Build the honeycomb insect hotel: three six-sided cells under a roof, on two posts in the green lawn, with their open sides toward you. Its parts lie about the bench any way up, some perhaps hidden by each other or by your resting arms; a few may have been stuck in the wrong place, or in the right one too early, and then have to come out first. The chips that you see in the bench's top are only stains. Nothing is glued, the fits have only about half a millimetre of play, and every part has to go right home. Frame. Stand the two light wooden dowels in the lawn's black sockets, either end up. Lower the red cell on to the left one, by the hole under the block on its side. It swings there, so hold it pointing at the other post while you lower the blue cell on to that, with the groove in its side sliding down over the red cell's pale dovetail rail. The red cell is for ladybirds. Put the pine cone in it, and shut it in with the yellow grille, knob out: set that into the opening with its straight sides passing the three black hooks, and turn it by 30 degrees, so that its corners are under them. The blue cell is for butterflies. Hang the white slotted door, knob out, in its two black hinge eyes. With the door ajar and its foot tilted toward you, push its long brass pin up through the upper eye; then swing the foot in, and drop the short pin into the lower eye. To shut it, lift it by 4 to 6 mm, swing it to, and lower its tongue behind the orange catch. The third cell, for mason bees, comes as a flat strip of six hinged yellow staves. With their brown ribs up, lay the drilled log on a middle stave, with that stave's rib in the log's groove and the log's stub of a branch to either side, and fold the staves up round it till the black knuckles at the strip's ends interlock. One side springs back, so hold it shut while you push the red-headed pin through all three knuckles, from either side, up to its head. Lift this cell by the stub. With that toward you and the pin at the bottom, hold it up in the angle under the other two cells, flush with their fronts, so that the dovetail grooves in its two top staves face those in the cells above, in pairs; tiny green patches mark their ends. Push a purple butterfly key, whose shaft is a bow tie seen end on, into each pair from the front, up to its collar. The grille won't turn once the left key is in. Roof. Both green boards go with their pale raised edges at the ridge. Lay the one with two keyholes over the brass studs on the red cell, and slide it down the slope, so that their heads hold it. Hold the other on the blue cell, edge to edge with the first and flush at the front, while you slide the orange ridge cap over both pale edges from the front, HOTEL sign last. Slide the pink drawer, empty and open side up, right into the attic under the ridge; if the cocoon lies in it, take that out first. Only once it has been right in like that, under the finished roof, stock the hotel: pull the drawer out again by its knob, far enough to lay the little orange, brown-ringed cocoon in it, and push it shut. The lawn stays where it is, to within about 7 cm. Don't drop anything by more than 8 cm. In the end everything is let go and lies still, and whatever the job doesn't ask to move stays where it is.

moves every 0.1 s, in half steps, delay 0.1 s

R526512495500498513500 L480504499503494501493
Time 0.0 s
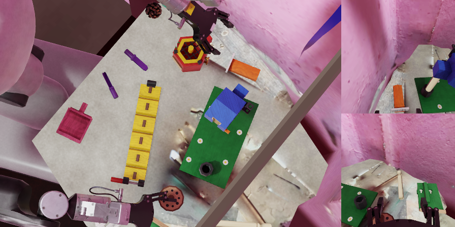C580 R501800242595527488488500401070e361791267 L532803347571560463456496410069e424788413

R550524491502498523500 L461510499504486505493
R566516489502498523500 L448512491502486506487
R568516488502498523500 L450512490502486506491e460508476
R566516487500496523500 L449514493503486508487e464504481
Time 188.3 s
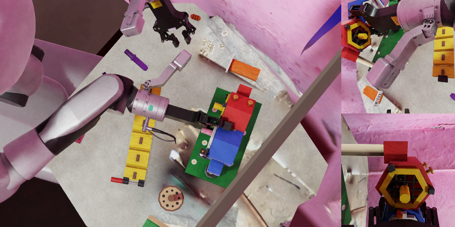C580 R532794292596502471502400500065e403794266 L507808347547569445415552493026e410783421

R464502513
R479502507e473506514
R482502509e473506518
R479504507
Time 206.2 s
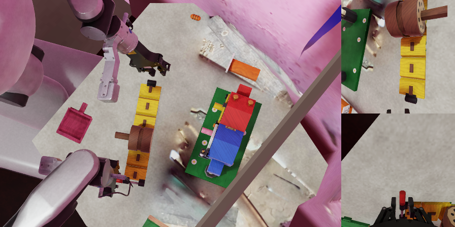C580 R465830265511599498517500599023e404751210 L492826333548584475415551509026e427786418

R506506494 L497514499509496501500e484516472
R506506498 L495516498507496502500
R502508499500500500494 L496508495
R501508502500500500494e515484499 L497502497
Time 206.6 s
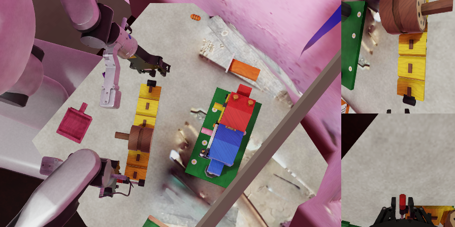C580 R465832265511599498517500598022e406748210 L492829333549585481415551509026e426788414

R499508503501498502492e516480497 Le470510481
R504500499500498500494 Le462512477
R504498501 L492504496
L496502499
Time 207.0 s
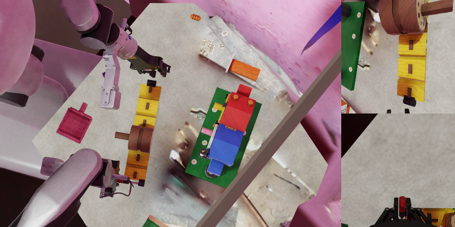C580 R465833265510599498517500599013e408746210 L492829332549585481415551509026e422789411

R500500500500500500487
R500500500500500500487
R500500500500500500489
R500500500500500500489
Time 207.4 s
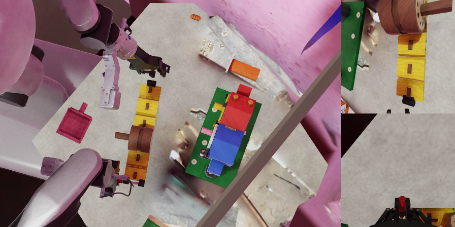C580 R465833265510599498517500599011e408746210 L492829333549585481415551509026e422789411

R500500500500500500489
hold
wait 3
L499504498
L501510497
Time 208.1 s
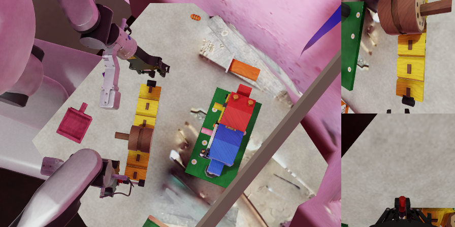C580 R465833265510599498517500599011e408746210 L492829332549585481415551509026e421789411

L500512500
L501512502e480504486
L501510502e478506485
L498512501
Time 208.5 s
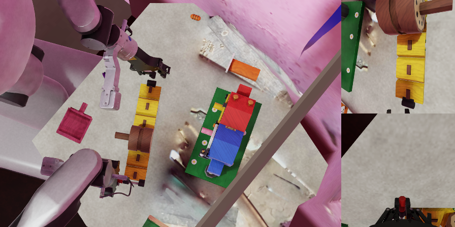C580 R465833265510599498517500599011e408746210 L492831332549585481415551509026e419790410

L500500500
L500500500500500500500
hold
hold
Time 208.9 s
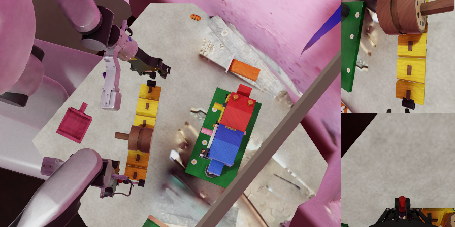C580 R465833265510599498517500599011e408746210 L492831332549585481415552509026e418790409

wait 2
L499502496
L496502495
L495500491503500501500
L494500489
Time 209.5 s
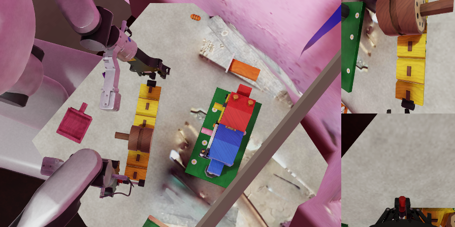C580 R465833265510599498517500599011e408746210 L492831332550585481415552509026e418790408

L497496491499502503500e488506483
L498492494e484504485
L498490494494500502500
L497490492492500503500
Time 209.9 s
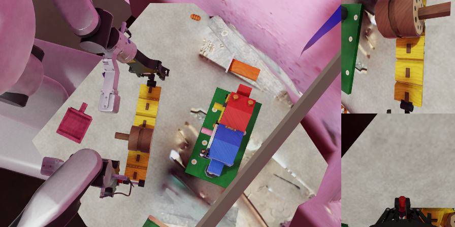C580 R465833265510599498517500599011e408746210 L491830331548585481414551509026e416791406

L497492492491500503500
L497494492486500503500
L495498493480502505500
R499500504 L494502496477502506500
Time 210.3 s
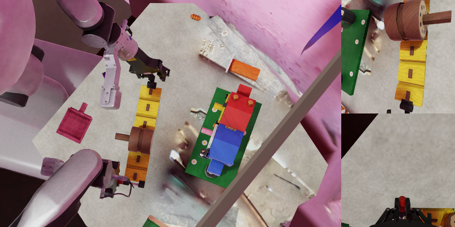C580 R465833264510599498517500599011e408746210 L491829329546584473413549505026e414790407

L501502502479498506500
L499502503480498505500
L499500498482500504500e484492514
L499500498483500506500e491494512
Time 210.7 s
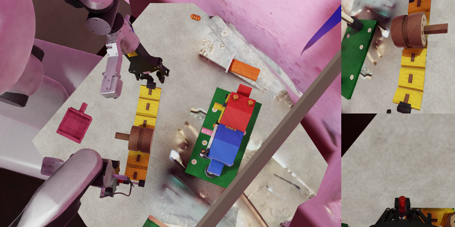C580 R465833265510599498517500599011e408746210 L491829328543581459411546498026e408789409

L502500499485502505500
L500502500487500505500
L500502500492500503500
hold
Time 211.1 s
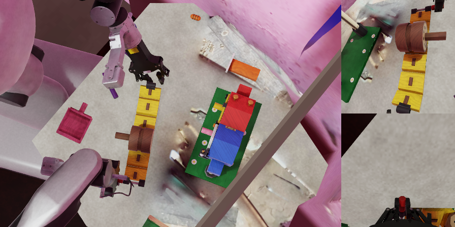C580 R465833265510599498517500599011e408746210 L490828327540577451410542494026e406787411

hold
hold
hold
R501488502506500498490
R502476506514500497490
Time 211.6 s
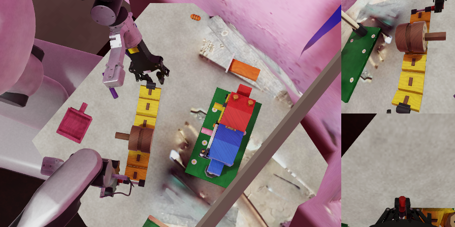C580 R465833265510599499517499599011e407746209 L490829327539577450409542494026e406787411

R505470502516502497490
R506470500516502497490
R507470502516502497490
R506470504515502495490
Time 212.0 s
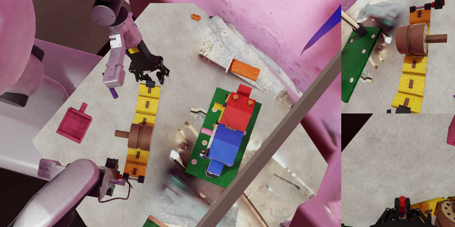C580 R465828267512599511517487598011e403743207 L490829327539577450409542494026e405787411

R506472506515500495490
R505474509516500497490e482480492
R506474511516502497490
R506476511516500497490
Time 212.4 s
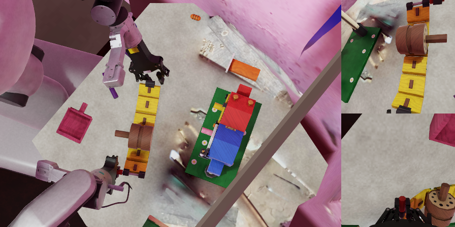C580 R466823270514596524517474595011e398739206 L490829327539577450409542494026e405787411

R507478513518500496490
R507478514518502496490
R505482515518502496490
R504486518520500497490
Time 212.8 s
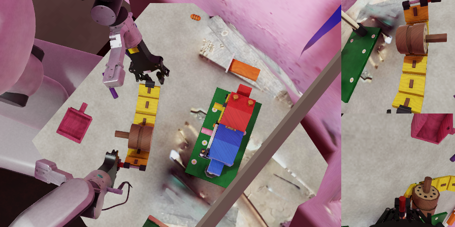C580 R467818275517591537516461591011e395738205 L490829327539577450409542494026e405787411

R503490516522500496490
R505490515522502496490
R504494518524502496490
R505498520526502495490
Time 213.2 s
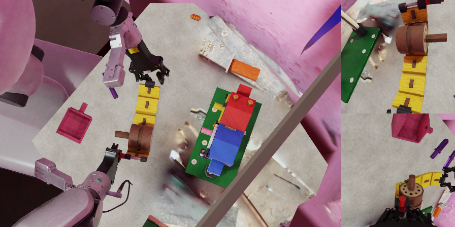C580 R468815280520583552514445582011e392737204 L490829327539577450409542494026e405787411

R502504518527502497490
R503506514523500498490
R501508510518500498490
R499506504510500499490
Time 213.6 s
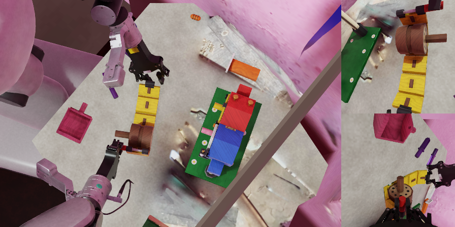C580 R469814285522571567512430570011e390739205 L490829327539577450409542494026e405787411

R499508504510502499490
R501508508514500497490
R501512508516500498490
R501510508515500499490
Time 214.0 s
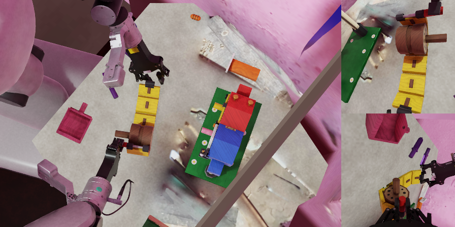C580 R469815287524563574510423563011e390740205 L490829327539577450409542494026e405787411

R499508504506500500490
R500504500
hold
hold
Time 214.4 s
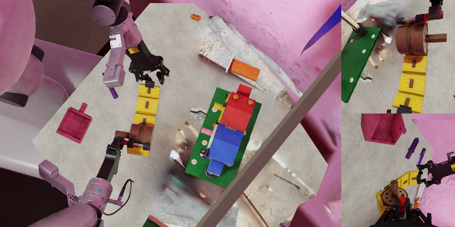C580 R469816288524560577510420559011e391741205 L490829327539577450409542494026e405787411

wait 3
L499498496492502507500
L497498491484504514500
L501500491486504514500
L503500490487504511500
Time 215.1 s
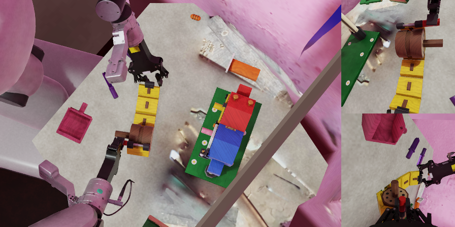C580 R469816288524560577510420559011e391741205 L489829325533576444407535493026e406788410

L503498490490504508500
L502496493496502506500
L501490491495504504500
L502490493e522498513
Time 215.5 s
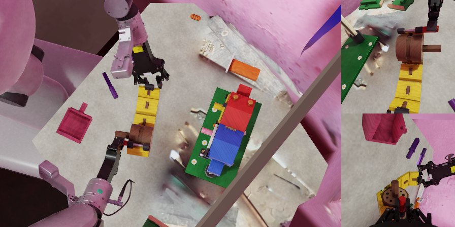C580 R469816288524560577510420559011e391741205 L489828323526574438404529494026e408788410

L505490496499502503500e525498517
L503488497
L502486495499502503500
L500486494
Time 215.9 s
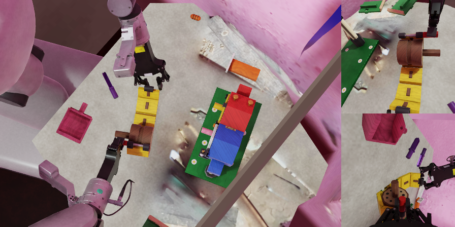C580 R469816288524560577510420559011e391741205 L489826322524574437404526494026e411788411

L502486493e520496514
L502486493497502499500e521496518
L502486493
L502486493
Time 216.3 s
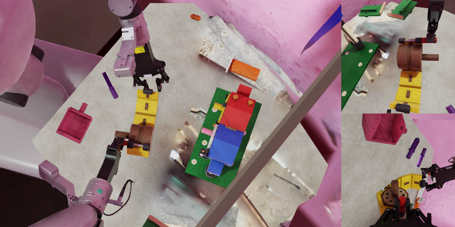C580 R469816288524560577510420559011e391741205 L489824321523573435403525495026e413788413

L499486492
L499488490498500501500
L500488487e515498507
L500488487e517496511
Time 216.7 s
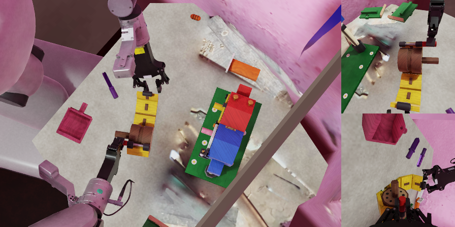C580 R469816288524560577510420559011e391741205 L488822319522573435403525494026e415788413

L501490491499502498500
L500488489
L500488489497500499500
L499488485
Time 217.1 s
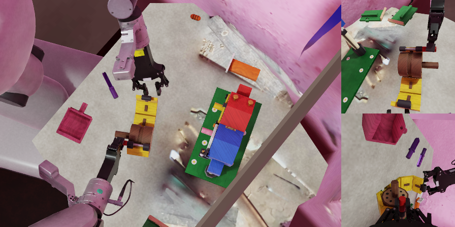C580 R469816288524560577510420559011e391741205 L488821318522572434403524494026e417788413

L499490485497502499500
L500490487e512498504
L498492488497500499500e510498505
L500494487
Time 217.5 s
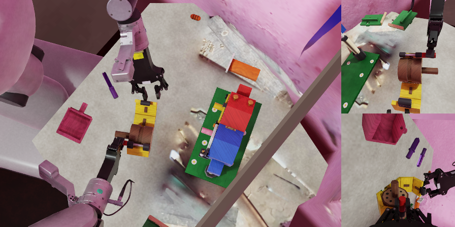C580 R469816288524560577510420559011e391741205 L488819315522571433403525494026e418788412

L498494488498500501500
L499492485
L499494485498500501500
L500494487
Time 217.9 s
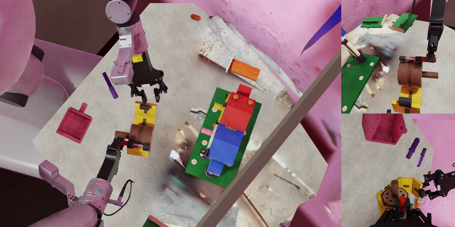C580 R469816288524560577510420559011e391741205 L488818313522570432403524493026e419789412

L500494487
L500492487
L498492488
L498490488
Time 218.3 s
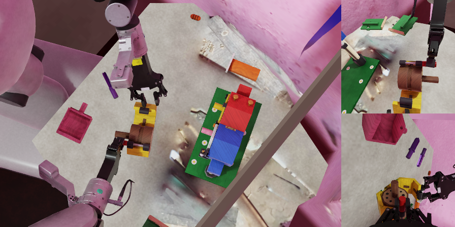C580 R469816288524560577510420559011e391741205 L487818310522570432403524493026e420789410

L497488486
L497490486
L500490487
L499490485
